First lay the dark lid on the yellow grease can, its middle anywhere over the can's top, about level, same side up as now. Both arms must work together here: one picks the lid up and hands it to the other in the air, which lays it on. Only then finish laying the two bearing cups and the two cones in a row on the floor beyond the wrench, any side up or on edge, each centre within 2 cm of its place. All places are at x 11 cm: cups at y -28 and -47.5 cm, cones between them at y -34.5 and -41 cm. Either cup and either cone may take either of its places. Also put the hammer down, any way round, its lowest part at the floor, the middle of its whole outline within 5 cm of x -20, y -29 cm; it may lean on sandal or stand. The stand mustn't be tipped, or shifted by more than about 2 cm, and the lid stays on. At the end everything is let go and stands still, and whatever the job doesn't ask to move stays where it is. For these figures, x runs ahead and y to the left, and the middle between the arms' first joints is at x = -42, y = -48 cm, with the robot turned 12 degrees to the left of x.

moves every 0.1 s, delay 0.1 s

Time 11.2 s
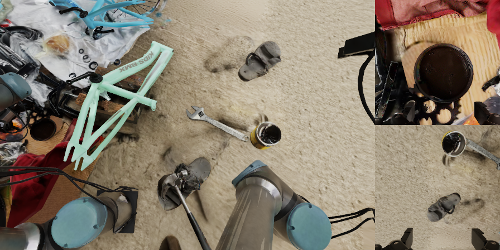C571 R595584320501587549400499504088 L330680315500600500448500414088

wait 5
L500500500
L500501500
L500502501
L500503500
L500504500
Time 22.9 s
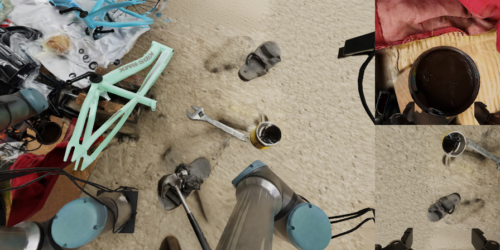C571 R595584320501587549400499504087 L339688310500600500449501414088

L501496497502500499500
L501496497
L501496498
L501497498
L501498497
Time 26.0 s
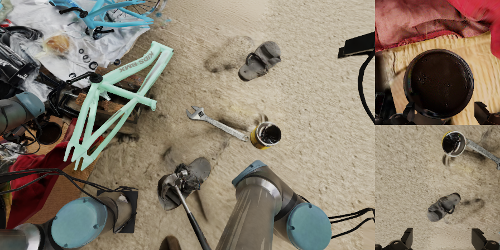C571 R595584320501587549400499504087 L338688308502600504449505414088

L500504501
L500505501
L500505501
L500505500
L500504500
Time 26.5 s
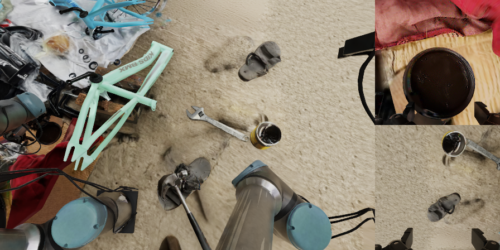C571 R595584320501587549400499504087 L338689308502600504449505414088

L501503500
L501502500
hold
hold
L500501500
L500502500
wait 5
L500500501
L500500503
L500500504
L500500505
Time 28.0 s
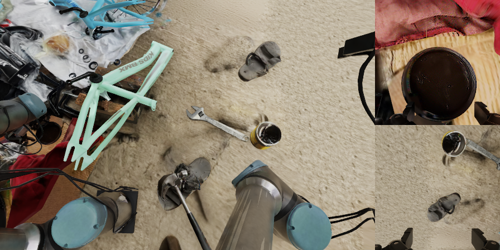C571 R595584320501587549400499504087 L338690308502600504449505414088

L500500506
L500500500
hold
L500499499
L500498498
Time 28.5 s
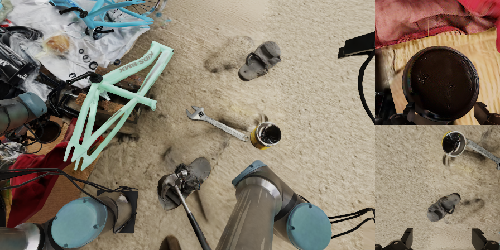C571 R595584320501587549400499504087 L338690309502600504449505414088

L499497498
L499496499
L499496499
L499497500
L499497500
L498497500
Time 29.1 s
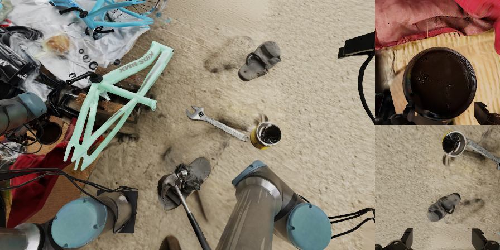C571 R595584320501587549400499504087 L338689308503600504449505414088

L499498500
L499498500
hold
hold
hold
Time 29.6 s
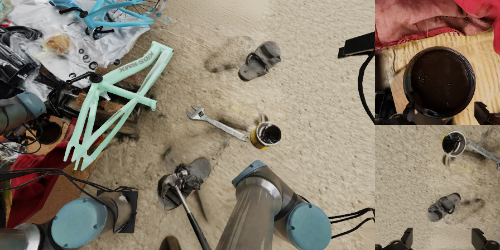C571 R595584320501587549400499504087 L338689309502600504449505414088

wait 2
L500501501
L500501502
L500501502
L500501503
L500502504
L500501503
L500501503
L500501504
L500501503
L501501502
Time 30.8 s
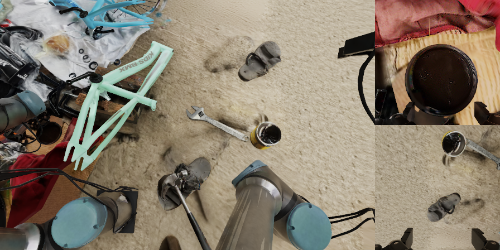C571 R595584320501587549400499504087 L338689310502600504449505414088

L501501501
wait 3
L501501499
L501501498
L501501497
L501501497
L501501496
L501500496
L501500496
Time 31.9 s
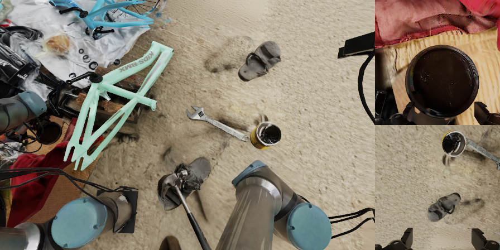C571 R595584320501587549400499504087 L338689309503600504449505414088

L501499497
L500500497
L500501498
L500502499
L500502499
